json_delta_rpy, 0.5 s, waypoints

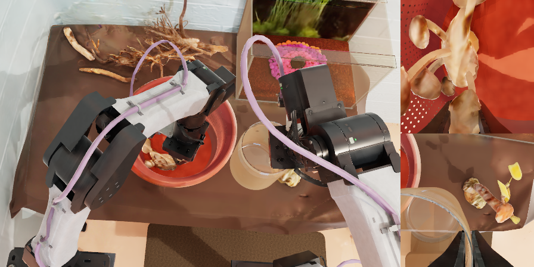R 224 -192 260, 34 -11 -93, 9 -99 15, 5. L 251 1 61, -26 9 -96, 89 -35 -28, 18. Camera -3 2 870, 36 -5 -93, 5 -100 7

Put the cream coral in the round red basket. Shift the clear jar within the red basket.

{"right": {"grip": 0.00}, "left": {"position": {"x": -1.4, "y": 2.1, "z": -3.2}, "rotation": {"roll": -0.2, "pitch": 0.4, "yaw": -0.2}, "grip": 0.00}}
